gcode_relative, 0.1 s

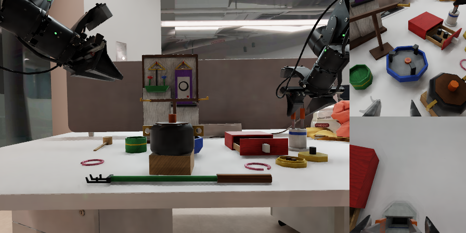R 580 -338 106, 68 12 -72, 17 -99 0, 50. L 407 123 189, 66 -63 -42, -69 -72 0, 28. Camera -32 -14 118, 100 3 -3, 3 -100 -2

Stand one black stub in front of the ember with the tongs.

T1 G91 G1 X0.0 Y0.0 Z0.0 A0.0 B0.0 C0.0 S47.9
T2 G91 G1 X0.0 Y0.0 Z0.0 A0.0 B0.0 C0.0 S28.3
